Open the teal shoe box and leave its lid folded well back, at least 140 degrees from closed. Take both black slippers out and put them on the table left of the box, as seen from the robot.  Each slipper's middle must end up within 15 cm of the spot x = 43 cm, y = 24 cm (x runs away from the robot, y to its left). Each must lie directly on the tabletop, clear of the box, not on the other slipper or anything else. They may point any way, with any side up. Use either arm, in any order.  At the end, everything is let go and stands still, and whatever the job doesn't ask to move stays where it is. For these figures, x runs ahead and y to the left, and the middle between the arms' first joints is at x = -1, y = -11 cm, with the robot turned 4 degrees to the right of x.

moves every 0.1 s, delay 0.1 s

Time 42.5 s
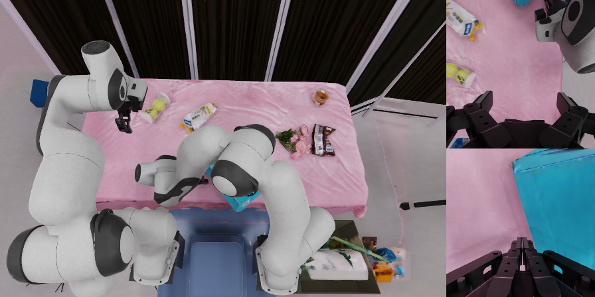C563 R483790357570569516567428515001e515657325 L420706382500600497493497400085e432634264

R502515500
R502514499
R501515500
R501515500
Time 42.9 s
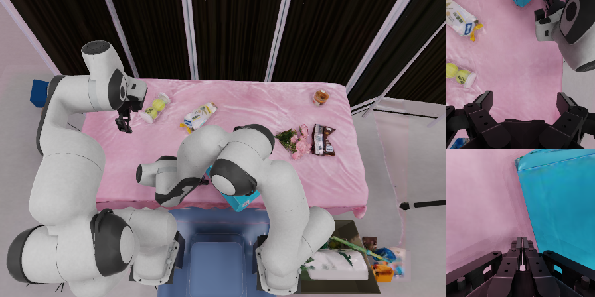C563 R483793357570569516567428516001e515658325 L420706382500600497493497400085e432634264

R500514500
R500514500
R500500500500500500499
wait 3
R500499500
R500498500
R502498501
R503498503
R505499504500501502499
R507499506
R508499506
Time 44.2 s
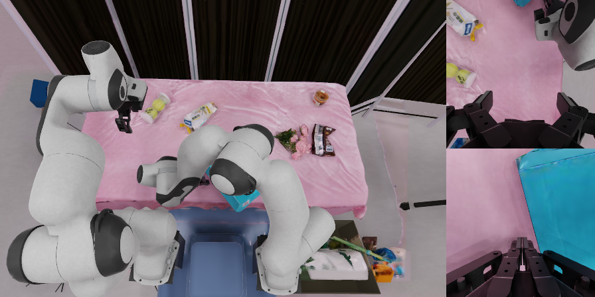C563 R484793358571569516567428515001e514658326 L420706382500600497493497400085e432634264

R508499506
R506497504
R504496501
R503492500
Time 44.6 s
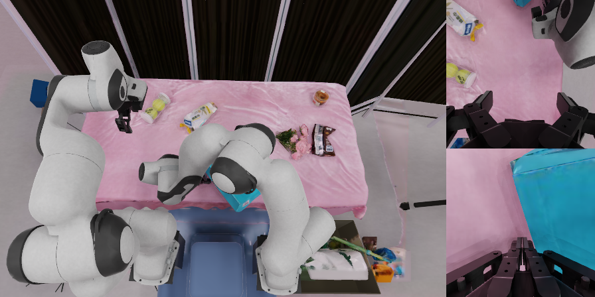C563 R485793359571569515567427514001e515658327 L420706382500600497493497400085e432634264

R502488499
R500482498500499499499
R500476496500499497499
R499471494501499494499
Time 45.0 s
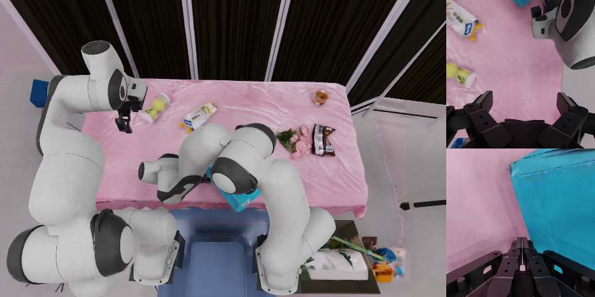C563 R485792360571568515567427514001e515658326 L420706382500600497493497400085e432634264

R497468493501499492499
R497474494500500494499
R498482494499500496499
R500489495
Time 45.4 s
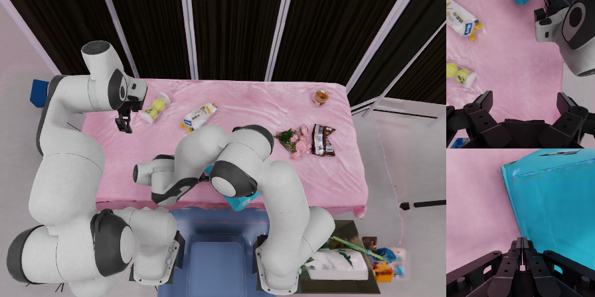C563 R484786359575563519562422513001e514657324 L420706382500600497493497400085e432634264

R502492495497502500499
R502494495497502500499
R502494495497502500499
R502494495497502500499
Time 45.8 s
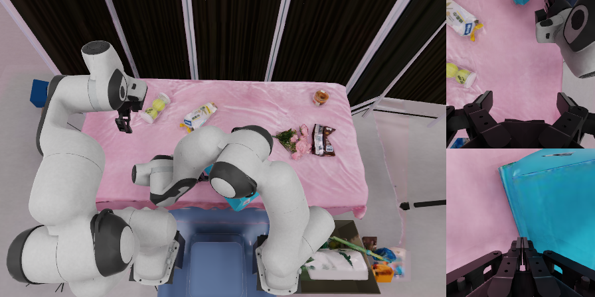C563 R484785359576562519561422512001e514657324 L420706382500600497493497400085e432634264

R502495496
R502496498
R502498499
R502500500
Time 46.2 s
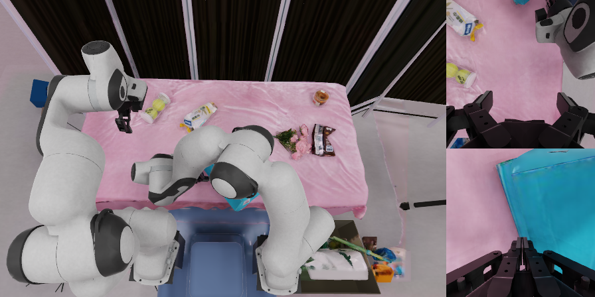C563 R484783358576563516561422513001e514656323 L420706382500600497493497400085e432634264

R503501500
R503501500
R502501500
R502501500
R502501499
R501501499
hold
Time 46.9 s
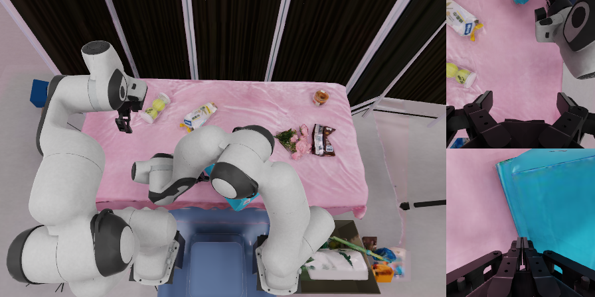C563 R484783358576563516561422513001e515656323 L420706382500600497493497400085e432634264

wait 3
R497503498500499501499
R494505496500498501499
R494512496502498496499
R494519497503498491499
R496526499503499489499
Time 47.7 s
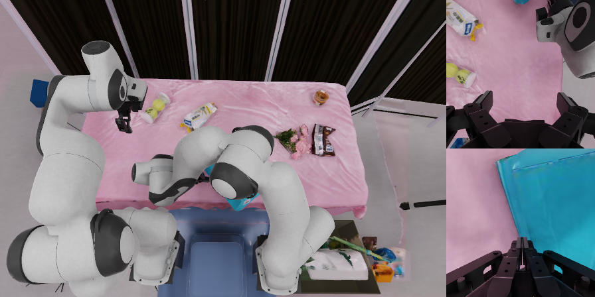C563 R485783357577561516560421514001e514657323 L420706382500600497493497400085e432634264

R495532503504499490499
R496529509504500493499
R499523515504500496499
R500514517504500498499
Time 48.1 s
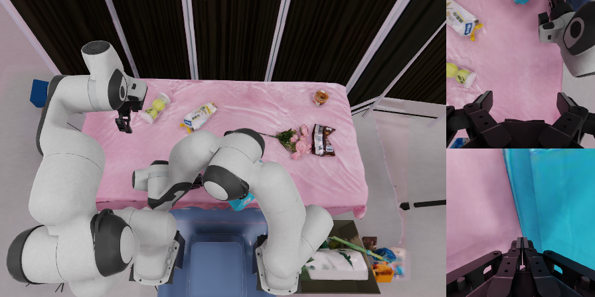C563 R487789355582555516553416515001e509662324 L420706382500600497493497400085e432634264

R500508517504499499499
R496504514504499499499
R494501511504498498499
R493494509504498497499
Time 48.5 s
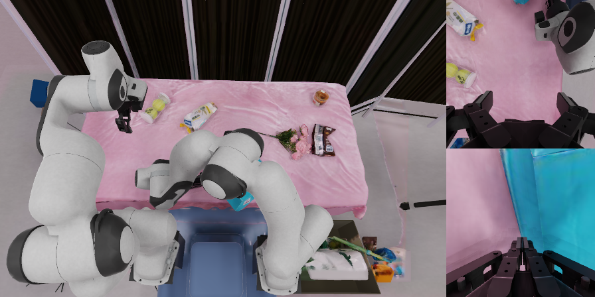C563 R489790357583553516551415514001e508663325 L420706382500600497493497400085e432634264

R493487509504498495499
R491476508505498490499
R490467506506498486499
R489459505506498484499
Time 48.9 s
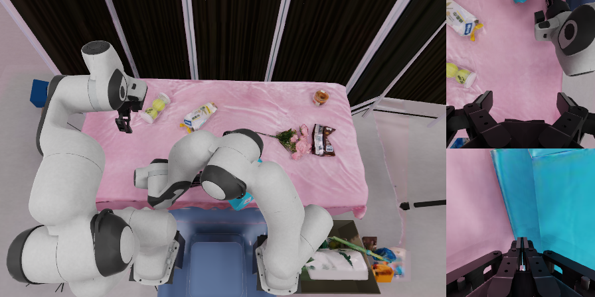C563 R489785358586548517546412511001e508663324 L420706382500600497493497400085e432634264

R489457505505497484499
R491454506504498488499
R493451509503498492499
R499445513502498498499
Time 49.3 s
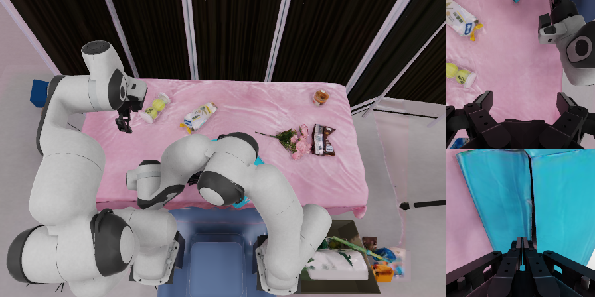C563 R488771357592534519533406508001e506662321 L420706382500600497493497400085e432634264

R503438515501499502499
R511432518500499506499
R520430520499499508499
R530433522498499513499
